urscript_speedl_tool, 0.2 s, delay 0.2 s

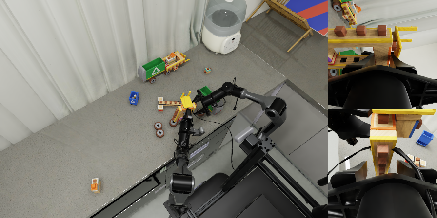R 171 1120 689, -82 55 -17, -31 -18 93, 57. L 130 1071 641, 19 -9 98, 17 -98 -12, 31. Camera 1302, 0 85 52, 100 0 0

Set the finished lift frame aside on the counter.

speedl(in_tool([0.006, -0.004, -0.001, 0.02, 0.02, 0.00]), a=5) # right
rq_move(82) # right
speedl(in_tool([0.000, 0.000, 0.000, 0.00, 0.00, 0.00]), a=5) # left
rq_move(255) # left
